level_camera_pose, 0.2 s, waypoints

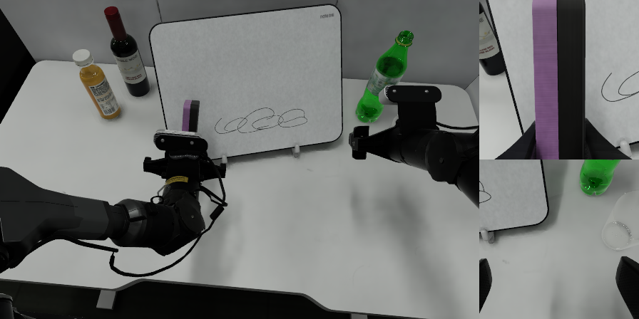R 255 505 349, -5 76 65, 100 3 4, 93. L -99 552 362, -4 42 91, 99 13 -2, 25. Camera 685, 0 86 52, 100 0 0
R564626337495576565600503504093 L475638340496542591599513498025

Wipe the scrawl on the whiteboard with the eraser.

R546621330480578559597508523088 L485628340524528593582546466000
